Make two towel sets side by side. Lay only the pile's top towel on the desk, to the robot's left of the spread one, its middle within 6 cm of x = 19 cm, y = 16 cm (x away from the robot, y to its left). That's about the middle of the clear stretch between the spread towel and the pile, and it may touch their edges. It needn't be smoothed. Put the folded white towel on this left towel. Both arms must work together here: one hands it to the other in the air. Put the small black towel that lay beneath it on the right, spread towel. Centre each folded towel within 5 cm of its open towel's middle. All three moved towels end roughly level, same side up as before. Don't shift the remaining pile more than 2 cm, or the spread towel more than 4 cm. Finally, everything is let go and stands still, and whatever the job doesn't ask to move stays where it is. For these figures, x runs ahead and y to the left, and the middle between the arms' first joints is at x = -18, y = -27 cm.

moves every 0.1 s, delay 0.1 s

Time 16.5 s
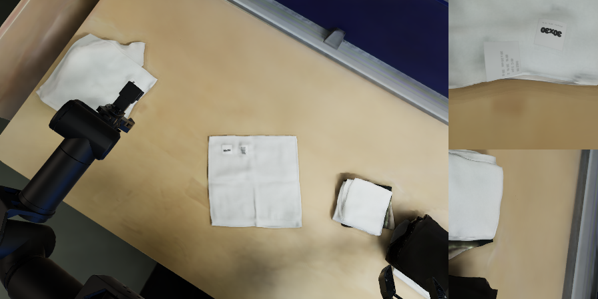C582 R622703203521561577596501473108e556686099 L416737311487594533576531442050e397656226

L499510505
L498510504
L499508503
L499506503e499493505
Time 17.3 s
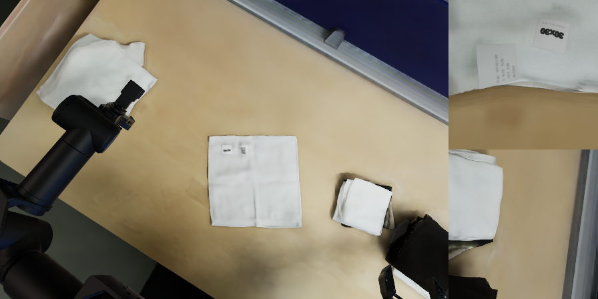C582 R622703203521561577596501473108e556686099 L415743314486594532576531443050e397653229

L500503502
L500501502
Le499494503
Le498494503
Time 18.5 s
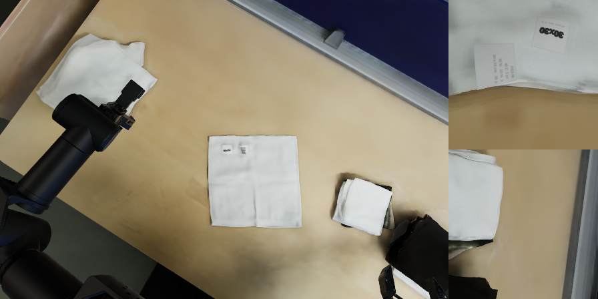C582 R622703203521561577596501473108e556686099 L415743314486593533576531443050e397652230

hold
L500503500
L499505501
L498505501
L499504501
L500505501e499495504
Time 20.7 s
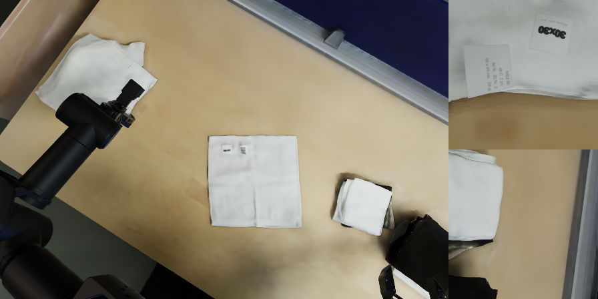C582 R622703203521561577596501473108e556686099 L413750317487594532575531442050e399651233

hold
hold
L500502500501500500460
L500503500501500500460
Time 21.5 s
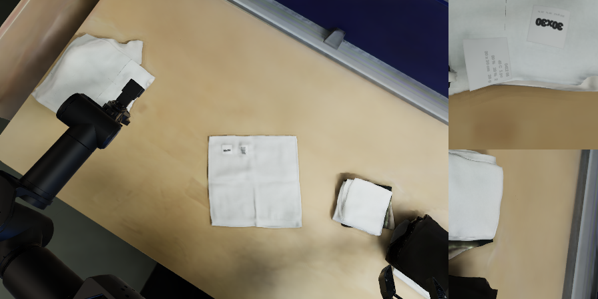C582 R622703203521561577596501473108e556686099 L413750318486593533575532442009e399652233

L501502498500500500492
L501502498500500500492
L501502498
L501502498
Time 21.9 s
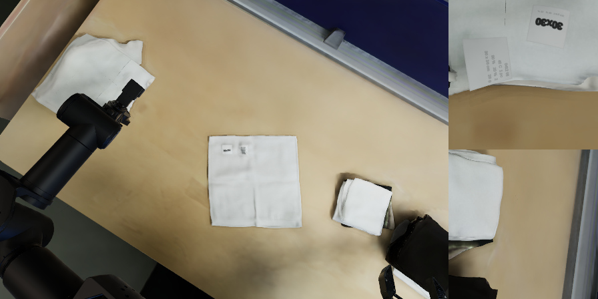C582 R622703203521561577596501473108e556686099 L413750318486593533575532442009e399652233

L501502498
R497503502498495498460 L503490496
R495507504496491496460 L506479494
R492512505493487494460 L507467497
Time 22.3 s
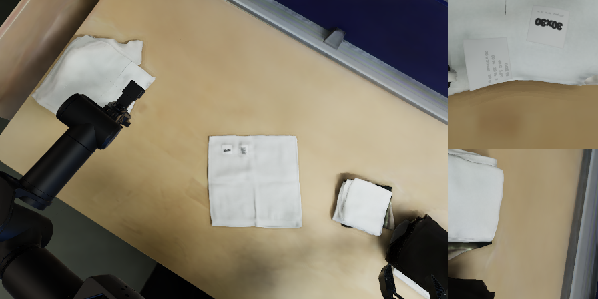C582 R622703204519561577597499477097e559685098 L414749316486594532575531442009e398651232

R490514506492484493461 L508463499
R489515507492483493478 L511463498
R490516506492484493487 L513463497501499500492
R493511503495490496500 L509475500e497487504
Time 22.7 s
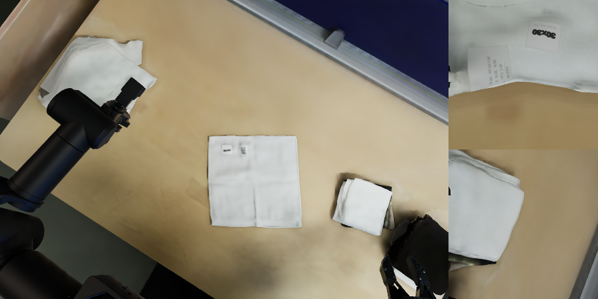C582 R618707207509567574599488499053e569679092 L417736313485594531575531442009e396648232

R494510503495490496500 L519485499502498499492e503497506
R492511504494487495500 L524488495501497501492
R494509503495490496500 L525492495
R494510503495491496500 L528491499502498498492
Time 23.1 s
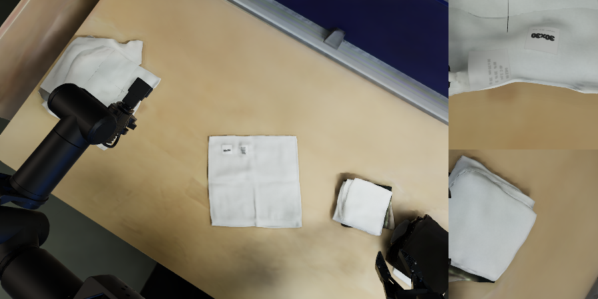C582 R616711209503572570597482515050e578674090 L424731310484594530577531444009e398650233

R492511505494488494500 L530492495502496500492
R494509505495490495500e524486501 L525496495500497499492e507499509
R494508505495489495500e524485503 L523496496500497500492e505496510
R493510506494487494500 L526494495501496501492
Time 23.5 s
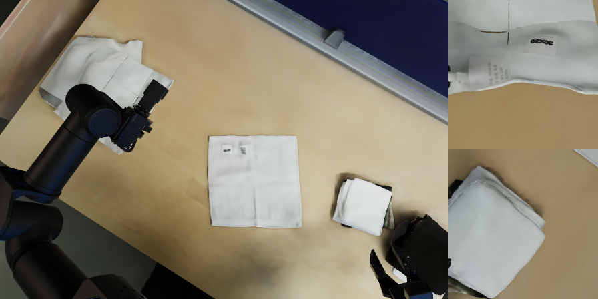C582 R613715211498576565593477530050e586669091 L435729307484594530580530448009e402654236

R495508504495490496500 L523498495
R494508504495490496500 L524497495501497500492e502491509
R493510506495487494500 L529495493501495500492e503489512
R495508505496490495500 L522497494
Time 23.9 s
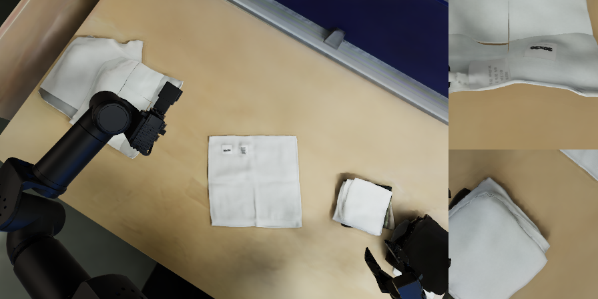C582 R610718213494581558585473546050e595664093 L446728303483594529583530453009e404653239

R495508504495490495500 L523498495501498501492
R493509506494487494500 L530497493501496500492
R496507505495490495500 L526499492e506496509
R496508505495489495500 L525501494501498500492e506494510
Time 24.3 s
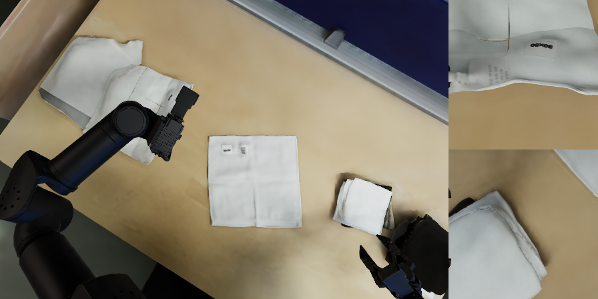C582 R608721214491585551574471560050e603659097 L456728300481594528585530456009e408654242

R493510506494486494500 L526502494501497501492
R496507505496490495500 L524503493
R496506506496491495500 L521509493
R494509506494488494500 L522515493e511506506
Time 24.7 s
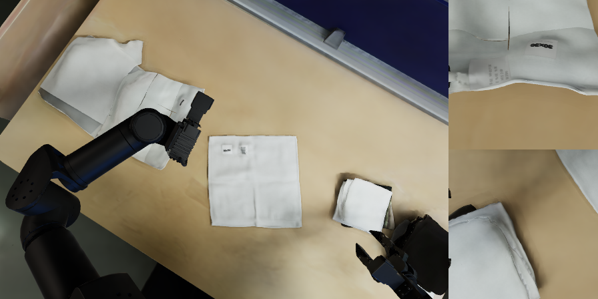C582 R606725216490589544562471573050e609656103 L465730297480594528586530458009e411655244

R495506506496490496500 L519514492e508500507
R496506507496490495500 L517513494
R496509506495487494500 L520518494
R494507506496490496500 L518516492
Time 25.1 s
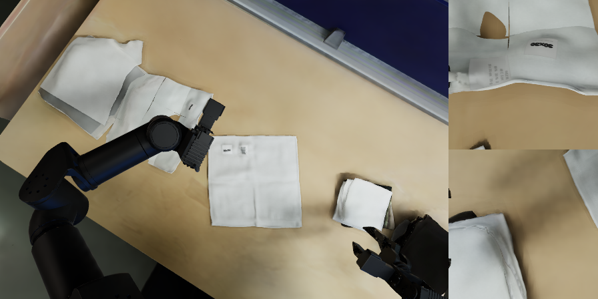C582 R603728218490593536548473584050e612656109 L473736293480594528586530459009e415658246

R496513508497492496500 L514513494e509500506
R494519509497492496500 L512512496e508497508
R493521508496493497500 L512512496
R496512506498496499500 L508506499
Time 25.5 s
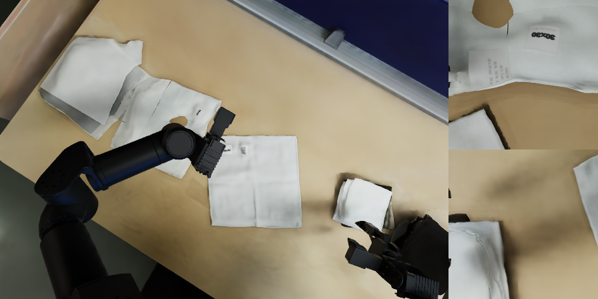C582 R601734220492595530535475590050e612659115 L479743290480594528586530458009e420660247

R498510505 L506504499
R500510504 L505503501e503495506
R498511504 L506504499e504493508
R499509504 L503502501
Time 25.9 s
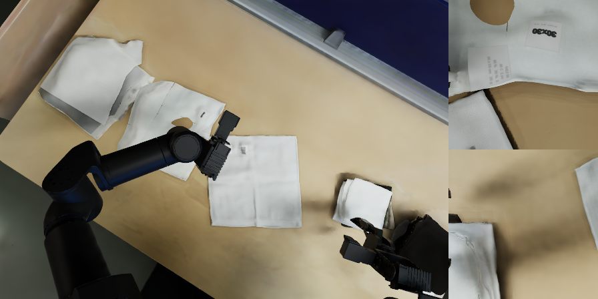C582 R601739222491596528533476591050e611662118 L482746288481594527586530458009e422661248

R499507503 L502501502
R500506502 L503501502
R500505503 L503501501
R500505503 L503501501e502493506
